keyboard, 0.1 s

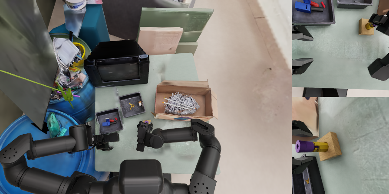R 27 1227 316, 13 85 51, -98 2 21, 47. L -194 1182 179, 33 94 5, 15 1 -99, 41. Camera 1314, 2 92 38, 100 -2 0

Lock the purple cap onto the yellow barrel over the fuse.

R> a2 r13 s8
